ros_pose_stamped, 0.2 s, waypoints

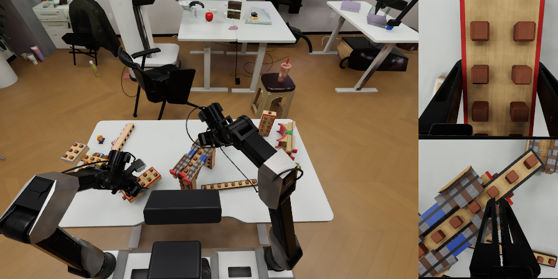R 380 -84 238, 61 20 -77, 30 -95 -1, 4. L 280 213 54, 35 -34 -87, -72 -70 -2, 63. Camera -86 -54 804, 62 -4 -78, -4 -100 1
right_pose: {position: {x: 0.3802, y: -0.0845, z: 0.2376}, orientation: {x: -0.930, y: -0.142, z: -0.335, w: 0.056}}
right_gripper: {position: 0.0040}
left_pose: {position: {x: 0.2799, y: 0.2125, z: 0.0538}, orientation: {x: 0.890, y: -0.379, z: 0.238, w: 0.092}}
left_gripper: {position: 0.0634}

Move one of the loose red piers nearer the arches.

right_pose: {position: {x: 0.3801, y: -0.0846, z: 0.2378}, orientation: {x: -0.930, y: -0.145, z: -0.334, w: 0.055}}
right_gripper: {position: 0.0034}
left_pose: {position: {x: 0.2496, y: 0.2058, z: 0.0458}, orientation: {x: 0.859, y: -0.442, z: 0.231, w: 0.113}}
left_gripper: {position: 0.0221}
